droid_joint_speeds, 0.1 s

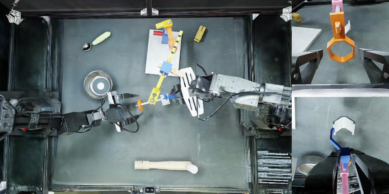R joints -14 -7 28 11 48 146, 60 -89 145, -5 37 -93, -97 -24 -4, 12. L joints -6 10 54 150 46 -160, 33 41 75, 26 -89 -37, -97 -23 -13, 61. Camera 1 -7 855, 8 2 -100, 0 -100 -2

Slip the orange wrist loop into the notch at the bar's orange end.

[0.00, 0.00, 0.00, 0.00, 0.00, 0.00, 1.00, -0.09, -0.19, 0.16, -0.13, 0.00, 0.06, 0.01]
